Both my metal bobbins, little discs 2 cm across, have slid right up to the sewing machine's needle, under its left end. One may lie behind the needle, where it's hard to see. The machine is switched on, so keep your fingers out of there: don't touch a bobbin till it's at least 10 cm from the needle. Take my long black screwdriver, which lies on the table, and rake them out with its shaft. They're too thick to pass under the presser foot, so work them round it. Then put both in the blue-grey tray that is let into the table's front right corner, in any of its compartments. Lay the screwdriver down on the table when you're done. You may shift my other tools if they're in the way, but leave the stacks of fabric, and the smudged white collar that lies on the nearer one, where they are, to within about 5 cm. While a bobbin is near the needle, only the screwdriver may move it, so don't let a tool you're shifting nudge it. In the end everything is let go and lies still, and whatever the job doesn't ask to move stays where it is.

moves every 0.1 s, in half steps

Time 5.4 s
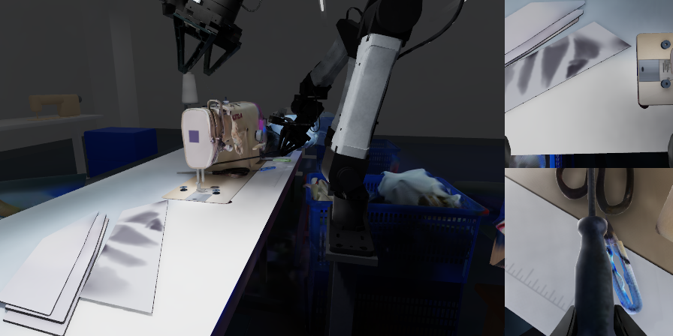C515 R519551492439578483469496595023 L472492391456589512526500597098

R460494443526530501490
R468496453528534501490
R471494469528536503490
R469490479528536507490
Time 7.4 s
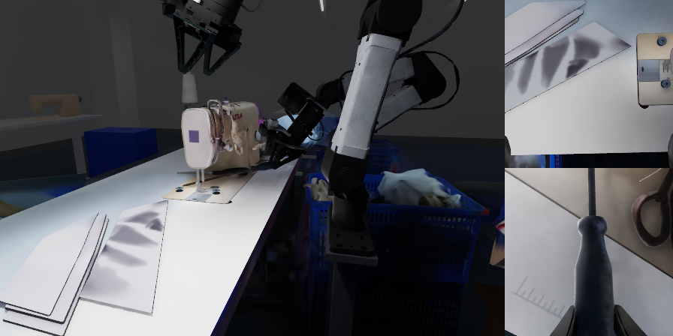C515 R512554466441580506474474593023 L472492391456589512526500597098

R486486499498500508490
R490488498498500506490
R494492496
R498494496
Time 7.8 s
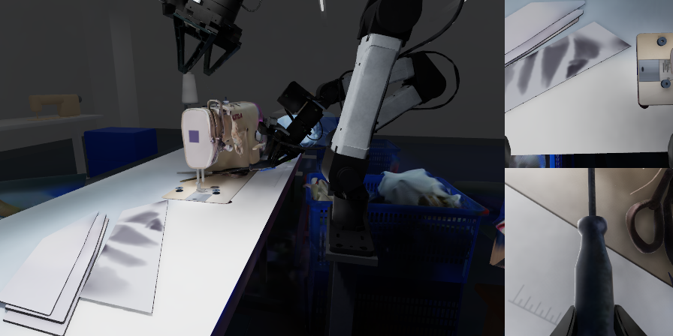C515 R510553466439579507475473593023 L472492391456589512526500597098

R498494498
R498496498
R500496498
R498496498
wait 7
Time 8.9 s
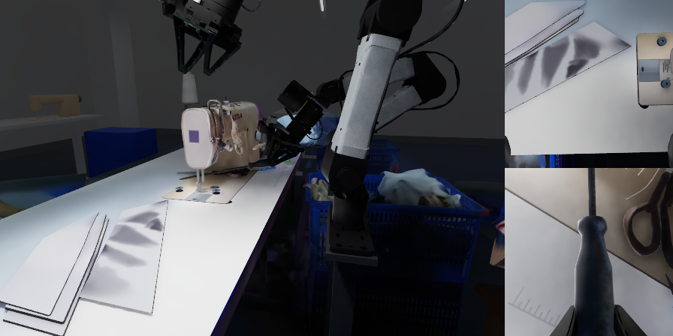C515 R510552466438578507476473593023 L472492391456589512526500597098

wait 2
R490498500502492504490
R478494501506486508490
R470496505510482510490
R464500509512480512490
R468508513512482508490
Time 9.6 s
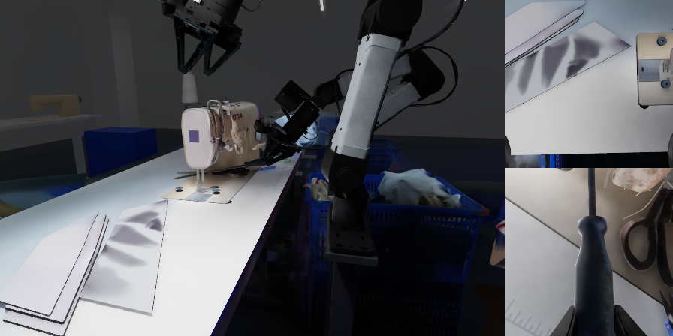C515 R506552467436576505471469591023 L472492391456589512526500597098

R473516515512486506490
R484526511510490502490
R494534506508492500490
R506538502504494496490
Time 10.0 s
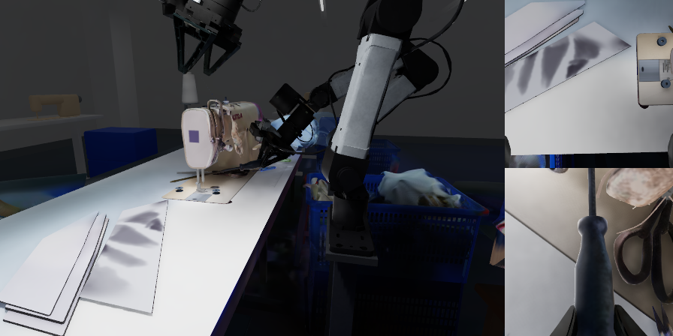C515 R503554468436576506467466588023 L472492391456589512526500597098

R512540500502496494490
R514530493502496494490
R514524487502496496490
R509518486502486498490
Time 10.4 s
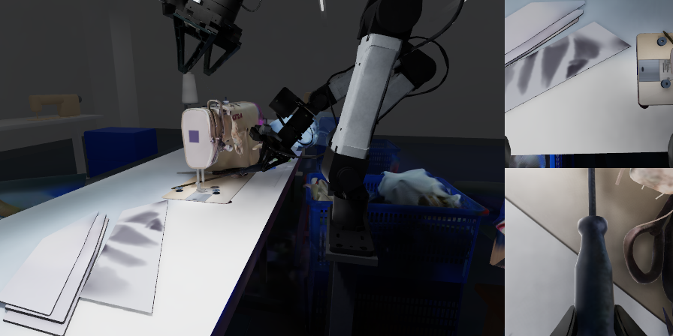C515 R504556467437577505465466587023 L472492391456589512526500597098

R507516484502476498490
R506516496502472498490
R502516504502470498490
R500514510502472498490
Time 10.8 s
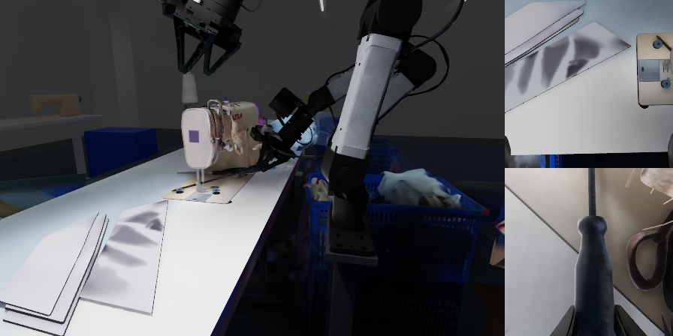C515 R503556468436577500458465584023 L472492391456589512526500597098

R496510508502470498490
R498510508502476498490
R502510510500482496490
R518510499496490490490
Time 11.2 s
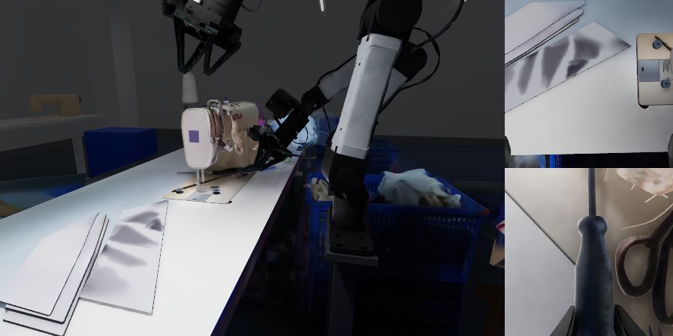C515 R501557471436577496452465580023 L472492391456589512526500597098

R536510493489498482490
R550502490483518479490
R564494494479536477490
R573492483477550481490
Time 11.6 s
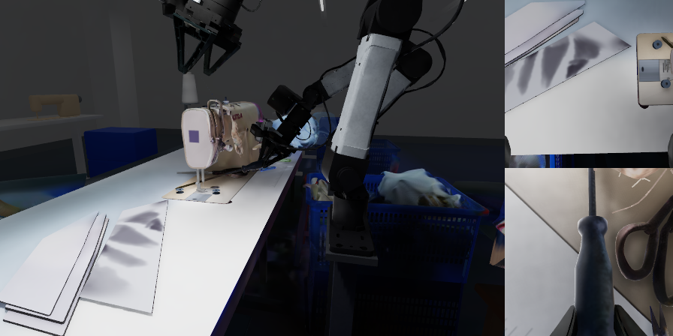C515 R505554471439579497458471586023 L472492391456589512526500597098

R577494475477558483490
R573500465475556485490
R569508471477558485490
R559508478479558485490
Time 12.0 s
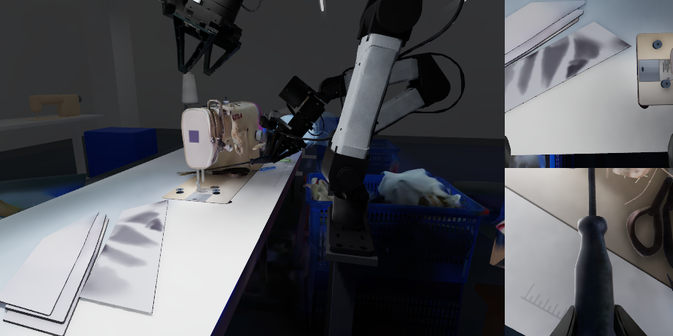C515 R512549464439579501476479595023 L472492391456589512526500597098

R553506482481556487490
R544500486484556493490
R538496489486554497490
R534498487488550498490
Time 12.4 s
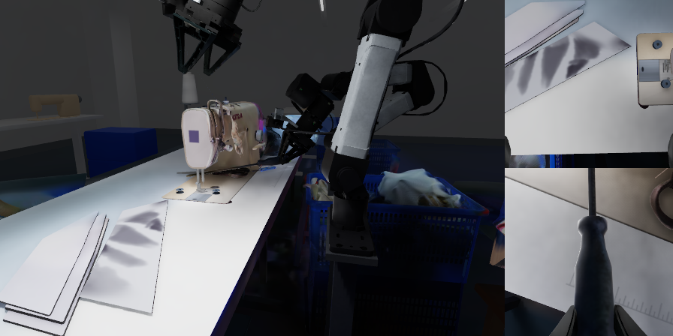C515 R517548456442581502490490599023 L472492391456589512526500597098

R530498489488550498490
R528498491490550498490
R524498493492550500490
R524498489494548500490
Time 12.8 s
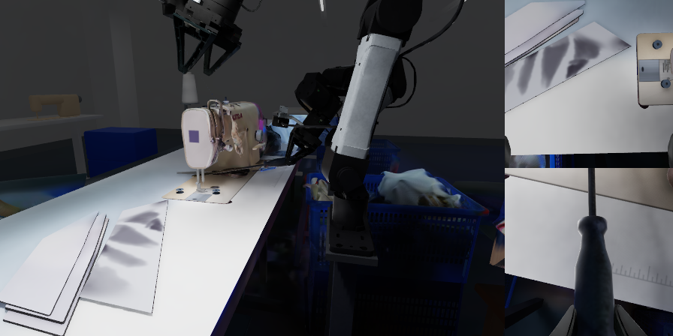C515 R521547448444583503503498600023 L472492391456589512526500597098

R524498487494548502490
R526498487496546502490
R528496487496546502490
R536494489500542502490
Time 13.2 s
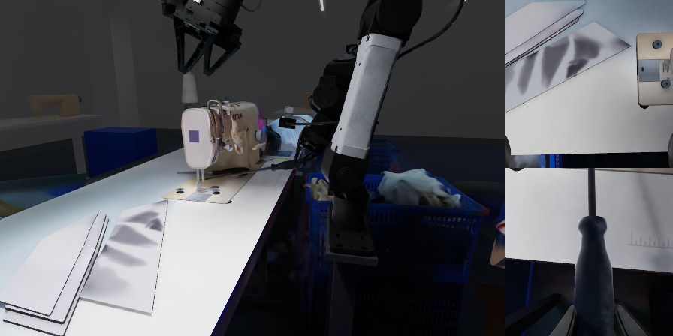C515 R526547439447585505516504599023 L472492391456589512526500597098

R542494488502538502490
R543498484506524504490
R541500480510512506490
R524508497514508507490
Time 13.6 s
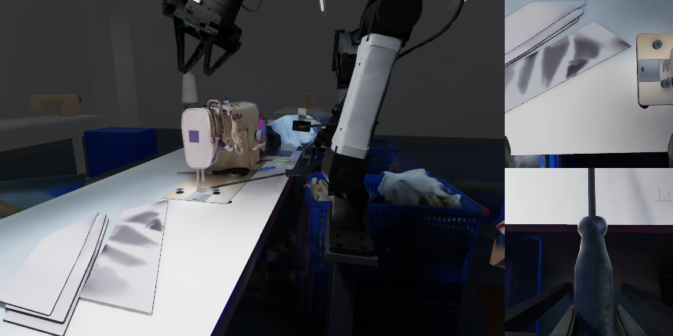C515 R534548429450587506521505598023 L472492391456589512526500597098

R506510512514506507490
R493512530516508509490
R491512534518504507490
R491510536518502507490
